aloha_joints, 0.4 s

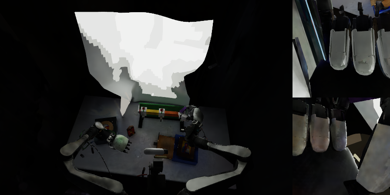R joints -30 -50 43 81 75 -70, 504 -226 234, 78 62 -4, -62 78 -4, 51, tips 43 109 71, 46 33 78, 26 76 7, 41 75 -7, 54 72 -21. L joints 36 -49 73 103 -79 17, 299 210 98, -48 20 -85, -32 -95 -5, 31, tips 46 -98 67, 45 -42 71, 25 -71 7, 30 -78 -17, 50 -69 -22. Camera -93 22 1288, 56 0 -83, -2 -100 -2
[0.629, -0.853, 1.271, 1.792, -1.378, 0.293, 0.33, 0.046, -0.098, 0.067, 0.045, -0.042, 0.071, 0.025, -0.071, 0.007, 0.030, -0.078, -0.017, 0.050, -0.069, -0.022, -0.517, -0.866, 0.754, 1.406, 1.308, -1.220, 0.53, 0.043, 0.109, 0.071, 0.046, 0.033, 0.078, 0.026, 0.076, 0.007, 0.041, 0.075, -0.007, 0.054, 0.072, -0.021]

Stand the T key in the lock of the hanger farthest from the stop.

[0.629, -0.853, 1.271, 1.792, -1.378, 0.293, 0.39, 0.046, -0.098, 0.067, 0.045, -0.042, 0.071, 0.025, -0.071, 0.007, 0.030, -0.078, -0.018, 0.050, -0.069, -0.022, -0.513, -0.870, 0.754, 1.404, 1.303, -1.217, 0.06, 0.043, 0.109, 0.071, 0.046, 0.033, 0.078, 0.026, 0.076, 0.007, 0.041, 0.075, -0.008, 0.054, 0.072, -0.021]
